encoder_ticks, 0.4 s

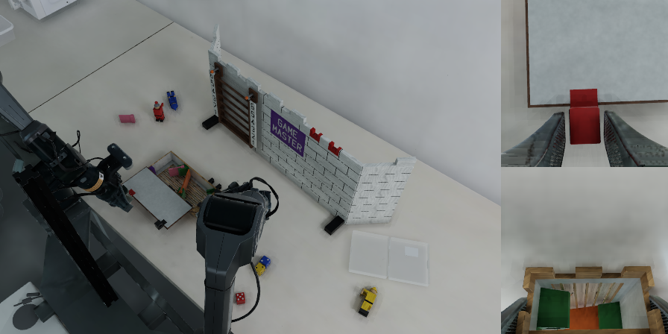R joints 31 116 -53 79 39 52, 261 4 31, -3 68 -73, -100 -4 0, 84. L joints -77 71 -19 32 42 -99, 116 176 55, 38 2 -92, 0 -100 -2, 30. Camera -108 -512 1010, 43 43 -79, 70 -71 -1
2402,3368,1448,2944,2493,2636,84,1178,2855,1830,2414,2527,923,30

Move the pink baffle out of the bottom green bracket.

2401,3368,1446,2931,2495,2647,43,1253,2806,1757,2314,2597,1145,30
